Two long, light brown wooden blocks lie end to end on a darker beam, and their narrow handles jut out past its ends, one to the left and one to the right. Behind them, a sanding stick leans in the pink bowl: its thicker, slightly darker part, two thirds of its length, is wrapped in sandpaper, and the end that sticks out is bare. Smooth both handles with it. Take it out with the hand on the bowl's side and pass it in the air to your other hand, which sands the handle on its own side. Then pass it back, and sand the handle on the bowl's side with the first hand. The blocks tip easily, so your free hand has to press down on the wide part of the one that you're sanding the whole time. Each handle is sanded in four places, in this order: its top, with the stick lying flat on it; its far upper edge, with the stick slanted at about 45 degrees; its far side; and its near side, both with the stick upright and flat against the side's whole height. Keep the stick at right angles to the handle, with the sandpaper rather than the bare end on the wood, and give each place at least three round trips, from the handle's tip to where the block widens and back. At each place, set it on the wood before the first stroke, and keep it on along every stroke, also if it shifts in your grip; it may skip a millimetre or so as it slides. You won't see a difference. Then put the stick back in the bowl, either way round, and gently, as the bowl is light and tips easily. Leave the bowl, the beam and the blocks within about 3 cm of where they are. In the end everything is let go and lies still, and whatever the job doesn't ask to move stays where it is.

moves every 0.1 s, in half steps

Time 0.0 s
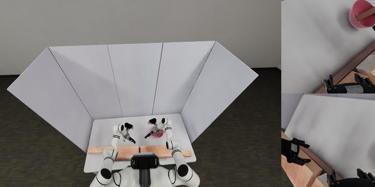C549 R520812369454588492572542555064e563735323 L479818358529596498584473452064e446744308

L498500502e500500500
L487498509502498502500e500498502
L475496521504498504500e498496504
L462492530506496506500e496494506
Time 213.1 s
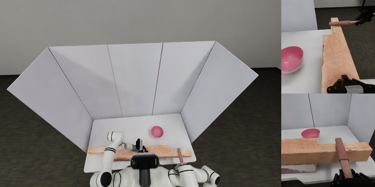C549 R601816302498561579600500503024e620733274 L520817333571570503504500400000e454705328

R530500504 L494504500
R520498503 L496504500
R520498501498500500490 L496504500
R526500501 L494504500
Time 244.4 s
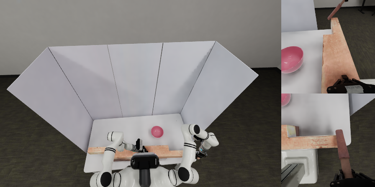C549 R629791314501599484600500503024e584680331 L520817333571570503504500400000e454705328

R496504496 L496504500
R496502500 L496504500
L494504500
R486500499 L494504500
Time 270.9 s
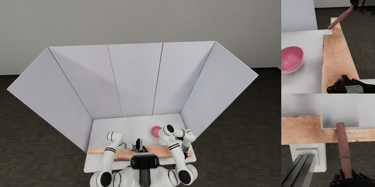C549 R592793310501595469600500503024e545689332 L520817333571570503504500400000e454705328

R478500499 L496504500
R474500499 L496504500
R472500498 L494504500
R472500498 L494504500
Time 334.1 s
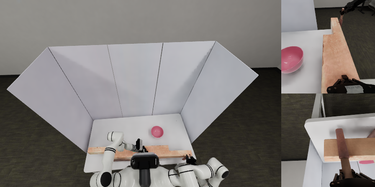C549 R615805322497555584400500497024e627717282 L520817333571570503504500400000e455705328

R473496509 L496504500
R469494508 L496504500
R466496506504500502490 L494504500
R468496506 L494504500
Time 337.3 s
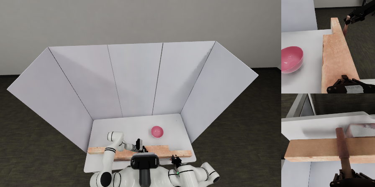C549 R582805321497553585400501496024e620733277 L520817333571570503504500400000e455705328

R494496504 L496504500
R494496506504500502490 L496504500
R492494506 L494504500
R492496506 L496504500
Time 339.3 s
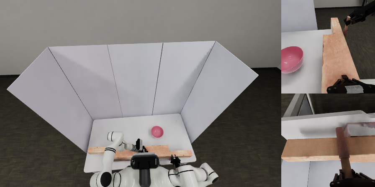C549 R580805322497552586400500497024e619734277 L520817333571570503504500400000e455705328

R512498501 L496504500
R524498501 L494504500
R532500500 L494504500
R534504498 L496504500
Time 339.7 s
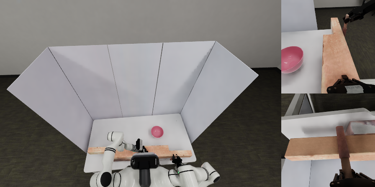C549 R584804323497550586400499497024e620732278 L520817333571570503504500400000e455705328

R532504498 L496504500
R530504498 L494504500
R530504496 L494504500
R524504495 L496504500
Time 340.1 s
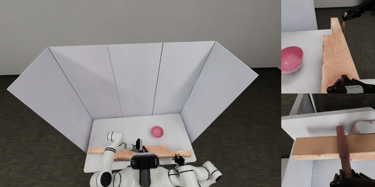C549 R590804323497550586400499497024e622729279 L520817333571570503504500400000e455705328

R526504495 L496504500
R528506496 L494504500
R532506494 L494504500
R530504494 L496504500
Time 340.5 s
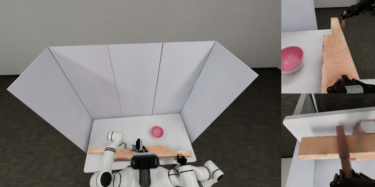C549 R595804323497550586400499497024e624726279 L520817333571570503504500400000e455705328

R532504494 L496504500
R532506496 L494504500
R532506494 L494504500
R532506494498500498490 L496504500
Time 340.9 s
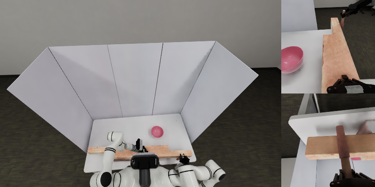C549 R601804324497550587400499497024e625723279 L520817333571570503504500400000e455705328

R522506493 L496504500
R522504493 L494504500
R531504492 L494504500
R536506492 L496504500
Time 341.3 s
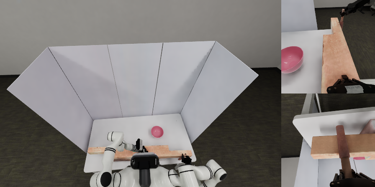C549 R606804324497550587400499497024e626721279 L520817333571570503504500400000e455705328

R534506492498500498490 L496504500
R532506492 L494504500
R532506492 L494504500
R534506492 L496504500
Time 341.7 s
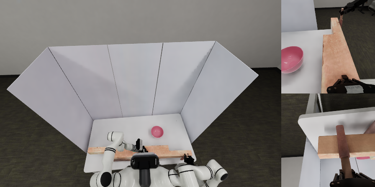C549 R611804324497549587400499497024e626720279 L520817333571570503504500400000e455705328

R534506492 L496504500
R525506491 L494504500
R525506491498500498490 L494504500
R531506492 L496504500
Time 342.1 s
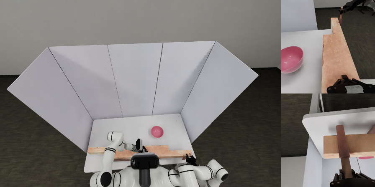C549 R616804324496549587400499497024e627719279 L520817333571570503504500400000e455705328

R535506490 L496504500
R535504490 L494504500
R534504492 L494504500
R534506492498500496490 L496504500
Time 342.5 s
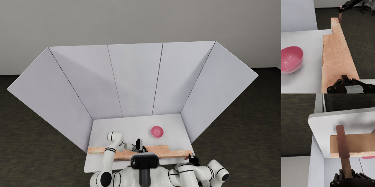C549 R622804324496548587400499496024e627718278 L520817333571570503504500400000e455705328

R535506490 L496504500
R535506490 L494504500
R525506491 L494504500
R500506496498502498490 L496504500
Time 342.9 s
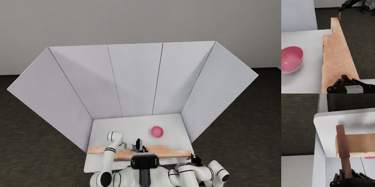C549 R627804324497548588400500496024e627718278 L520817333571570503504500400000e455705328

R484506499 L496504500
R486504499500502502490 L494504500
R486504497 L494504500
R478504497 L496504500
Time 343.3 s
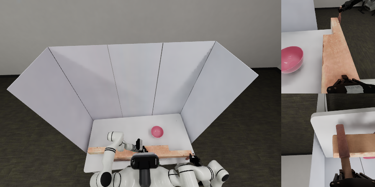C549 R623804325497547588400500496024e627719278 L520817333571570503504500400000e455705328

R472504494 L496504500
R474504495 L494504500
R474504495 L494504500
R474504495500502500490 L496504500
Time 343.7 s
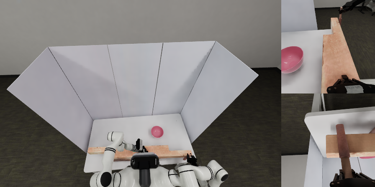C549 R617804325497547588400500496024e627720278 L520817333571570503504500400000e455705328

R474504493 L496504500
R478504493 L494504500
R478506493 L494504500
R476506493 L496504500
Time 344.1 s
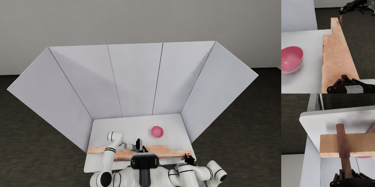C549 R611804325497546589400500497024e626722278 L520817333571570503504500400000e455705328

R474506493 L496504500
R474506493 L494504500
R474506493500500500490 L494504500
R472506492 L496504500
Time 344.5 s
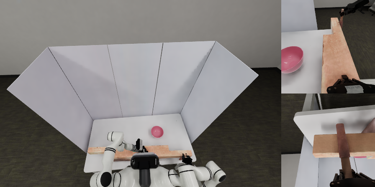C549 R606804324497545589400500496024e625724278 L520817333571570503504500400000e455705328

R472506490 L496504500
R478506491 L494504500
R478506491 L494504500
R474506493 L496504500
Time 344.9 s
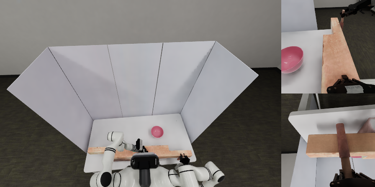C549 R600803324496545589400500496024e624726277 L520817333571570503504500400000e455705328

R472506490 L496504500
R472506490 L494504500
R472506490 L494504500
R472506490 L496504500
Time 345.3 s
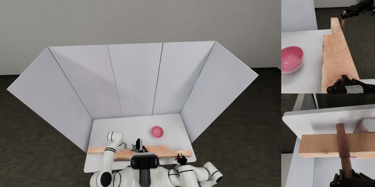C549 R594803324496545589400500496024e622729277 L520817333571570503504500400000e455705328

R472508490 L496504500
R478508491 L494504500
R478506491498502502490 L494504500
R476506493 L496504500
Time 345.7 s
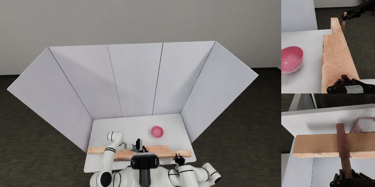C549 R589803324497545589400500496024e621732276 L520817333571570503504500400000e455705328

R472508490 L496504500
R472506490 L494504500
R470506490 L494504500
R470508490498500500490 L496504500
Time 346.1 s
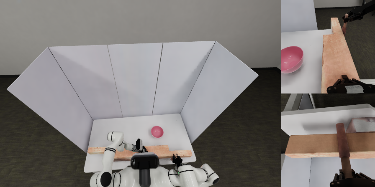C549 R583803323497544590400500496024e619735275 L520817333571570503504500400000e455705328

R470508490 L496504500
R476506493 L494504500
R500506494 L494504500
R522506495500502500490 L496504500
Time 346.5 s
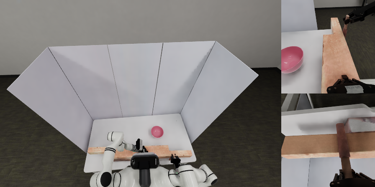C549 R580803323497544590400499497024e617737275 L520817333571570503504500400000e455705328

R520506495 L496504500
R520506493 L494504500
R526506493 L494504500
R534506494 L496504500
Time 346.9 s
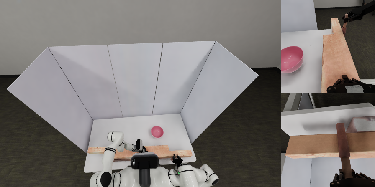C549 R585803323497543590400499497024e619735275 L520817333571570503504500400000e455705328

R532506494 L496504500
R530506494 L494504500
R530506496 L494504500
R532506496 L496504500
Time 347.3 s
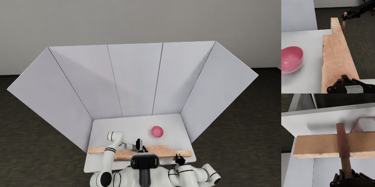C549 R592804324497543590400499498024e621732275 L520817333571570503504500400000e455705328

R526506495 L496504500
R524506493 L494504500
R528506494 L494504500
R532506494 L496504500
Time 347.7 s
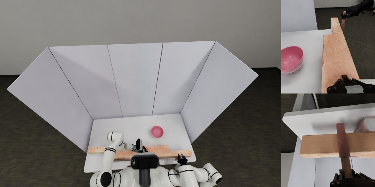C549 R597804324497543590400499497024e622730276 L520817333571570503504500400000e455705328

R532504494 L496504500
R530504494498498498490 L494504500
R532506496 L494504500
R532506494 L496504500
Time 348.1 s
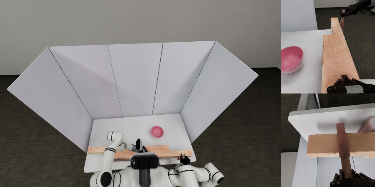C549 R602803324497542591400499497024e623728276 L520817333571570503504500400000e455705328

R526506493 L496504500
R526506493 L494504500
R530506494498500500490 L494504500
R534506494 L496504500
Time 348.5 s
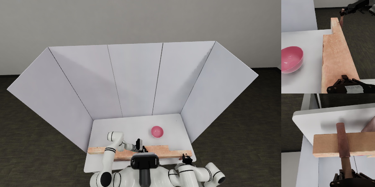C549 R608803324496542591400499496024e624726276 L520817333571570503504500400000e455705328

R534506492 L496504500
R534506492 L494504500
R532506492 L494504500
R532506492498500498490 L496504500
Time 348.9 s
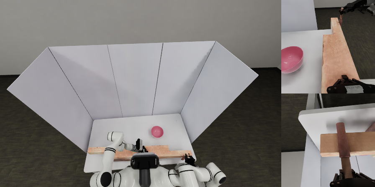C549 R614803324496541591400499496024e625724276 L520817333571570503504500400000e455705328

R529506492 L496504500
R529506492 L494504500
R531506492 L494504500
R535506490 L496504500
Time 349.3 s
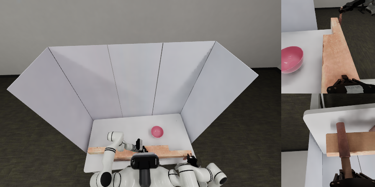C549 R618803324496541591400499496024e625724275 L520817333571570503504500400000e455705328

R535506490498502498490 L496504500
R534506492 L494504500
R534506492 L494504500
R534506492 L496504500
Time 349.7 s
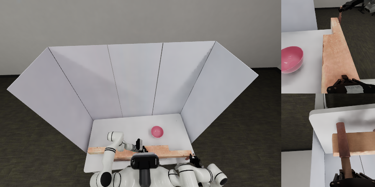C549 R625803324496541591400498496024e625724274 L520817333571570503504500400000e455705328

R531506492 L496504500
R508506498500500496490 L494504500
R488504503 L494504500
R484504501 L496504500
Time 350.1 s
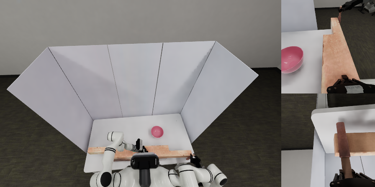C549 R625804325496540591400500496024e625724274 L520817333571570503504500400000e455705328

R484502499 L496504500
R480502497 L494504500
R476504497500502500490 L494504500
R474504495 L496504500
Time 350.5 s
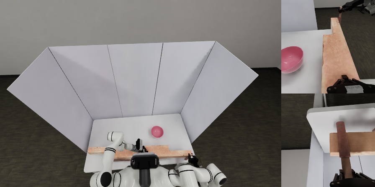C549 R620804325497540592400501496024e625725274 L520817333571570503504500400000e455705328

R472504494 L496504500
R472504494 L494504500
R472504494500502502490 L494504500
R480506495 L496504500
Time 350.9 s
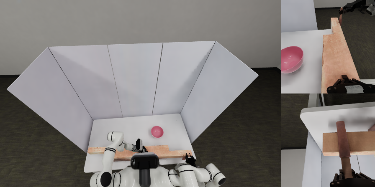C549 R614803325497539592400500496024e624726274 L520817333571570503504500400000e455705328

R478506493 L496504500
R474504493 L494504500
R472506492 L494504500
R472506492 L496504500
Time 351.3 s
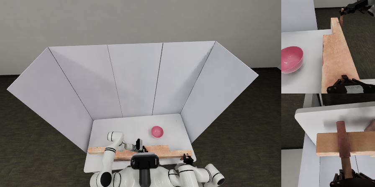C549 R609803324497539592400500497024e623728274 L520817333571570503504500400000e455705328

R472506494 L496504500
R472504494 L494504500
R472504494500500500490 L494504500
R478506495 L496504500
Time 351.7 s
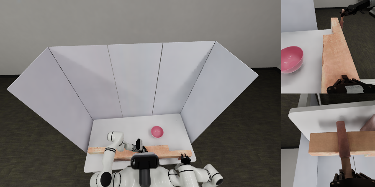C549 R603803324497538593400500496024e622730274 L520817333571570503504500400000e455705328

R476506493 L496504500
R474506491 L494504500
R472506490 L494504500
R472506492 L496504500
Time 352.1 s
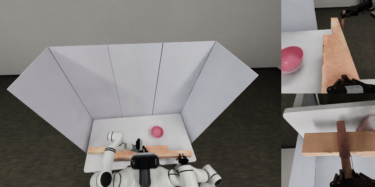C549 R597803324497537593400500496024e621732274 L520817333571570503504500400000e455705328

R472506492 L496504500
R472506492 L494504500
R470506492 L494504500
R476506493 L496504500
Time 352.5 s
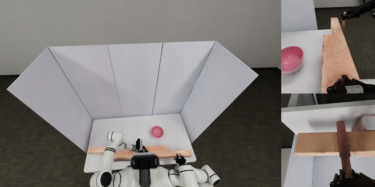C549 R592803324497537593400500496024e619735273 L520817333571570503504500400000e455705328

R478506491 L496504500
R476506491500502500490 L494504500
R472508490 L494504500
R468508492 L496504500
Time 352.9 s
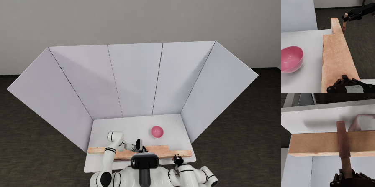C549 R587803323497536593400500497024e617737272 L520817333571570503504500400000e455705328

R470506492 L496504500
R470506492 L494504500
R470506492 L494504500
R476506493 L496504500
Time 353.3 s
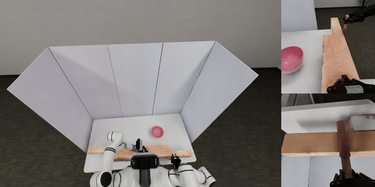C549 R580803323497536593400500497024e615740272 L520817333571570503504500400000e455705328

R500506494 L496504500
R522506495 L494504500
R520506495 L494504500
R520506495498498498490 L496504500
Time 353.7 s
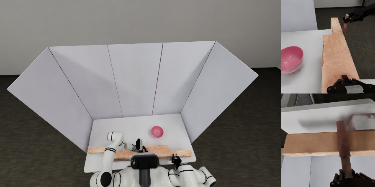C549 R583803323497536593400499497024e615739272 L520817333571570503504500400000e455705328

R526508495 L496504500
R532506496 L494504500
R530506496 L494504500
R530506496 L496504500
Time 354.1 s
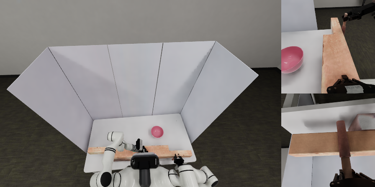C549 R589803324497536593400499497024e617737272 L520817333571570503504500400000e455705328

R530506494 L496504500
R530506494500500498490 L494504500
R524506493 L494504500
R526506493 L496504500
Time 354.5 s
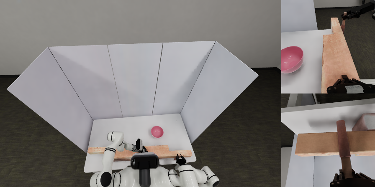C549 R593803324497535594400499497024e618735272 L520817333571570503504500400000e455705328

R530506496 L496504500
R534506494 L494504500
R534506494 L494504500
R534506494 L496504500
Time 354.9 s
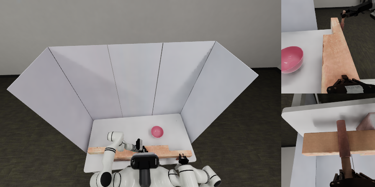C549 R599803324497534594400499497024e620733272 L520817333571570503504500400000e455705328

R534506492 L496504500
R534506492 L494504500
R529508492 L494504500
R529508492 L496504500
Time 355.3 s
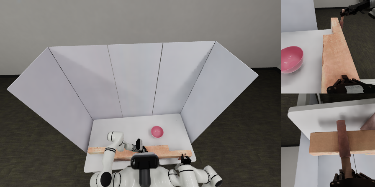C549 R604803324497534594400499497024e621732272 L520817333571570503504500400000e455705328

R531508492 L496504500
R534506494 L494504500
R534506492498500498490 L494504500
R536506492 L496504500
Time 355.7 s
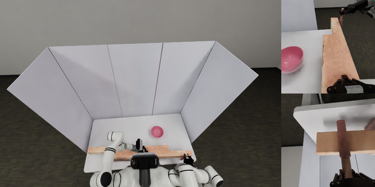C549 R611803324496534594400499497024e622730272 L520817333571570503504500400000e455705328

R534506492 L496504500
R532506492 L494504500
R529508492 L494504500
R527508491 L496504500
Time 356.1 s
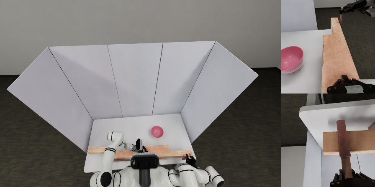C549 R616803324496534594400499496024e622729271 L520817333571570503504500400000e455705328

R527506491 L496504500
R526506493 L494504500
R524506493498502498490 L494504500
R523506491 L496504500
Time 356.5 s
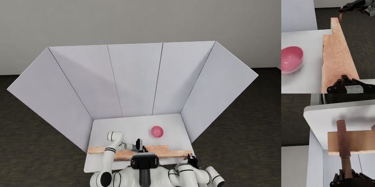C549 R619803324496533594400499496024e623729271 L520817333571570503504500400000e455705328

R519506491 L496504500
R516506493 L494504500
R516506493 L494504500
R516506493 L496504500
